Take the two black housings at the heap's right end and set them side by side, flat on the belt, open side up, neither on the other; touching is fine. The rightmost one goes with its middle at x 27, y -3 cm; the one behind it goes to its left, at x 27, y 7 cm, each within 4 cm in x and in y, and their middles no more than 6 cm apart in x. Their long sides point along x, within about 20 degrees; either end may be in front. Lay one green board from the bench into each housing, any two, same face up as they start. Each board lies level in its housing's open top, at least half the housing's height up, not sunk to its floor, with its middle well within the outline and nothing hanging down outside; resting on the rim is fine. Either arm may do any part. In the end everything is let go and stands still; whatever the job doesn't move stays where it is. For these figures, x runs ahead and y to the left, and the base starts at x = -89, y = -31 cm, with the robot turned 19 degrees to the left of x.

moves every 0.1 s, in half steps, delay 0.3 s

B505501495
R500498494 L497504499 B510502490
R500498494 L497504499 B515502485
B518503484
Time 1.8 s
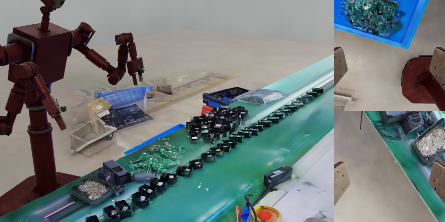C520 R387657631544589487526474407074e323655626 L456660826516599495465501406074e424649859 E500540

B519503482
B519503482
B519504481
B519504481
B519504481
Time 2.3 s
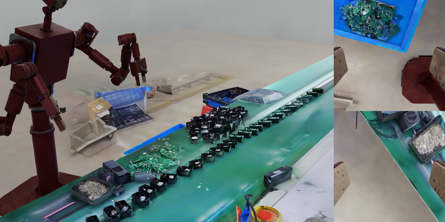C520 R387657628544589485522474406074e323655625 L462660820515599494461501408074e431649855 E500540

B519504482
B519503482
B519503482
B519503482
B519504482
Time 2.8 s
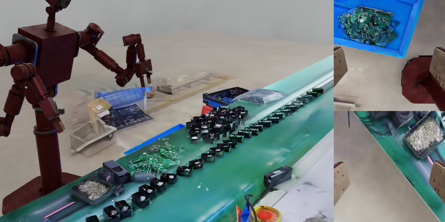C520 R387657623543589483518474405074e322655623 L470660812515599494457501410074e441649848 E500540

B519504481
B519504481
B519504482
B519503482
B519503482
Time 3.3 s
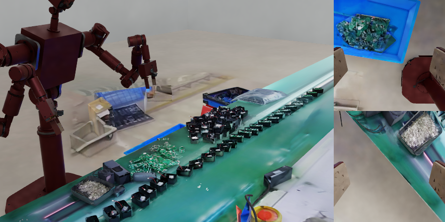C520 R386657618542589482514474405074e322655621 L478660803515599493453501412074e450649840 E500540

B520503482
B520504482
B520504481
B519504481
B519503481
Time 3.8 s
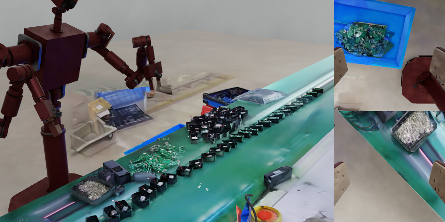C520 R386657613542589480510474404074e321655619 L486660794514599493450501414074e459649833 E500540

B519503482
B519503482
B519503482
B519503482
B519503482
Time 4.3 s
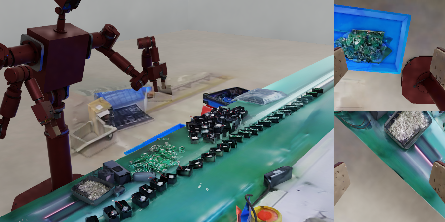C520 R385657609541589478506474404074e321655618 L492660786514599492446501416074e467649825 E500540

B519503481
B519502482
B519502481
B520502482
B520502482
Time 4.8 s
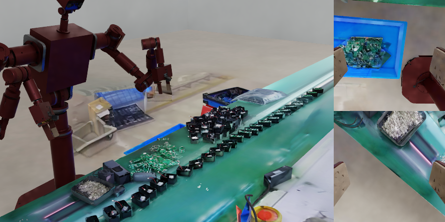C520 R384657605540589476502474404074e320655616 L499660777514599491442501418074e475649817 E500540

B520503481
B520503481
B519503481
B519502481
B519502482
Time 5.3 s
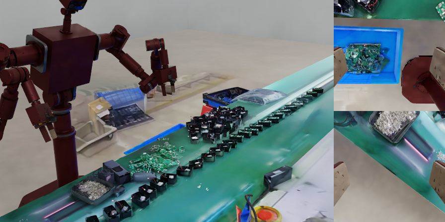C520 R382657600538589474497474404074e319655614 L506660766513599491438501421074e484649807 E500540

B519502482
B519502482
B520503482
B520503482
B520503482
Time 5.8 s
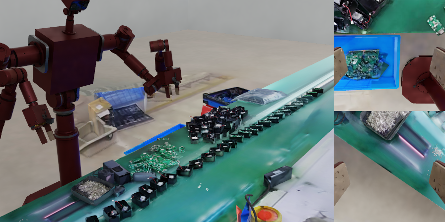C520 R381657595537589473492474404074e318655612 L511660756513599490435501424074e492649798 E500540

B519502482
B519502482
B519502481
B519503481
B520503481
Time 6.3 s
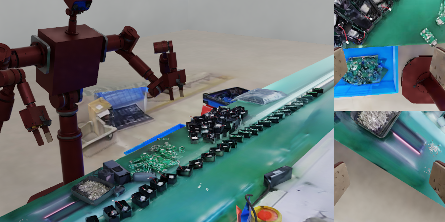C520 R379657591536589471488474404074e318655611 L516660745512599490432501427074e499649789 E500540

B520503482
B520502482
B519502482
B519502482
B519503481
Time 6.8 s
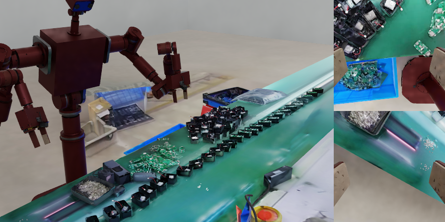C520 R377657587535589469484474405074e316655609 L521660735512599489429501430074e506649779 E500540

B519503481
B520503481
B520503482
B520503482
B519503482
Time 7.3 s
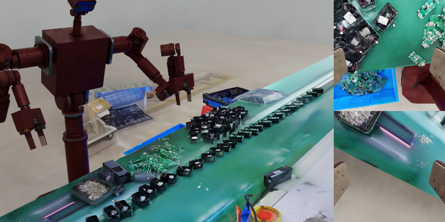C520 R375657582533589468480474406074e315655608 L525660724511599488425501433074e512649769 E500540

B519502482
B519502482
B519502481
B520503481
B520503482
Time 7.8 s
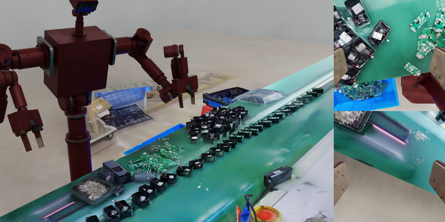C520 R373657578532589467476474407074e314655606 L529660713511599488423501437074e518649758 E500540

B520503482
B520503482
B519503482
B519503481
B514502487
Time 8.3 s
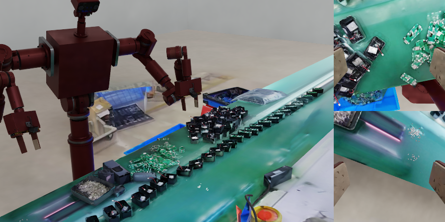C520 R370657574530589465472474408074e313655605 L533660702510599488420501440074e523649748 E500540

B509501492
B505500496
hold
hold
hold
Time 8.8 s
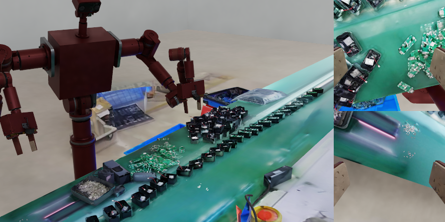C520 R368657571529589464468474409074e312655604 L534660693510599487418501443074e526649740 E502541

E722558
E722558
E679524
E609502
E537500
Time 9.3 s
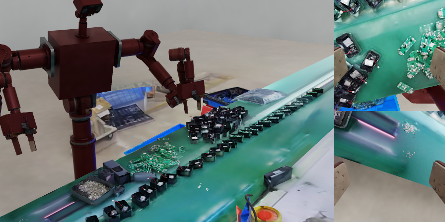C520 R368657571529589464468474409074e312655604 L534660693510599487418501443074e527649739 E512547

hold
hold
hold
L504510501500496502500e502504510
L516536507501484504500e506512536
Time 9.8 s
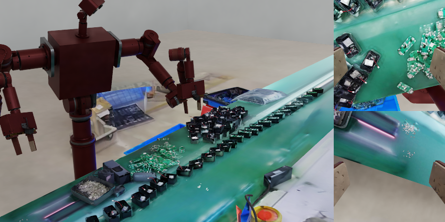C520 R368657571529589464468474409074e312655604 L534660693510599487418501443074e527649742 E544551

L530568516501472506500e509520570
L546594531502462508500e511522596
L557606547503456505500e510518612
L562608560505456503500e509510615
L559600565504462501500e505502605
L548578559503470497500e502496585
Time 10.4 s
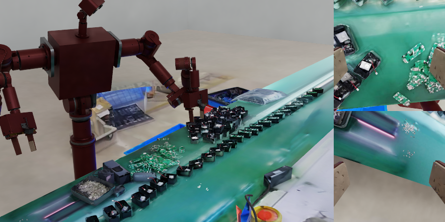C520 R367657571529589464468474409074e311655604 L543678698507599490436497423074e528652756 E544551

L532546542502482498500e501496553
L512518518502494500500e500498520
L503504503
hold
hold
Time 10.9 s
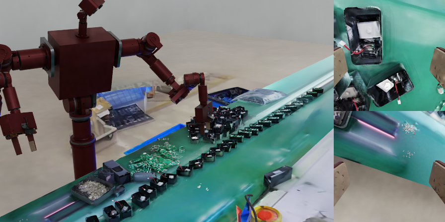C520 R368657571529589464468474409074e312655603 L553695710509599494456499410074e529653775 E544551

hold
L504510501500500500460
L511520502500500500460
L509526502498500500469
L506528501498500500480
L504520501500498500493
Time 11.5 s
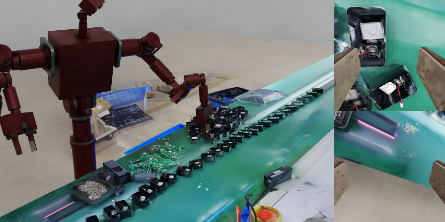C520 R368657571529589464468474409074e312655603 L555697710509599494456499410038e529653776 E544551

L502520502
L500526500
L498516500500500500481
L498504500500502500481
hold
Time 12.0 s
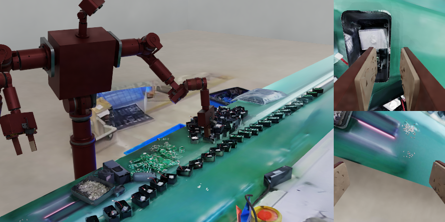C520 R368657571529589464468474409074e312655603 L556702710510599493457498410019e528653778 E544551

hold
hold
L500474500
L500448500
L507426486
L513410477
